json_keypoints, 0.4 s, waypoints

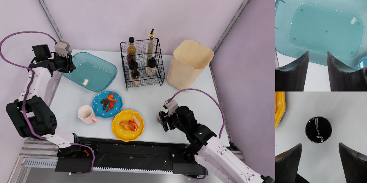R 178 -171 96, 62 46 -64, 60 -80 0, 65. L 431 386 206, 78 -20 -59, -24 -97 1, 30. Camera -114 -8 864, 51 0 -86, 4 -100 2
{"right": {"points": [103.9, -226.0, 173.2, 152.5, -137.0, 96.2, 203.3, -205.0, 96.5]}, "left": {"points": [337.1, 409.7, 277.0, 425.0, 361.1, 206.6, 437.3, 410.0, 206.3]}}

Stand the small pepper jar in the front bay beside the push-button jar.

{"right": {"points": [120.5, -212.8, 166.8, 172.6, -120.0, 96.6, 224.1, -189.0, 96.4]}, "left": {"points": [337.2, 409.6, 276.9, 425.2, 361.5, 206.5, 437.2, 409.5, 206.1]}}
